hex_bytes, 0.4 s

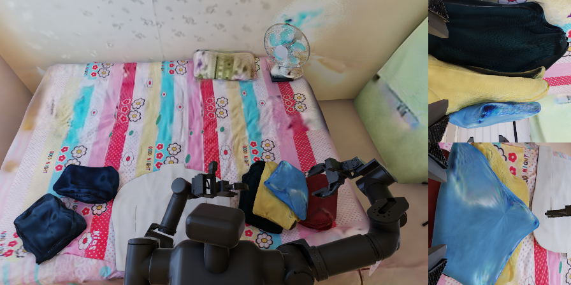R 456 1090 501, -62 79 0, -1 0 100, 82. L 157 1154 496, 86 50 8, 50 -86 -8, 82. Camera 1296, 0 82 57, 100 -1 0

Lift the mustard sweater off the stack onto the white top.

7F87F88078008008000007628718D878175177B000
